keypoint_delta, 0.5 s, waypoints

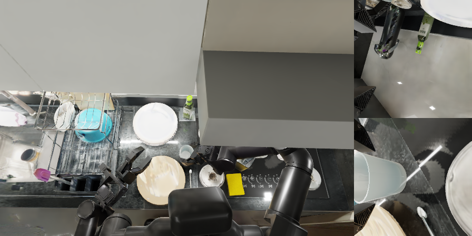R 60 1226 378, -48 81 33, -57 0 -82, 85. L -121 1035 323, 66 -7 75, -27 -95 16, 88. Camera 1279, 1 90 43, 100 -1 0

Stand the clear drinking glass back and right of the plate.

R507487493506501508496502493 L500500500499496501501504499
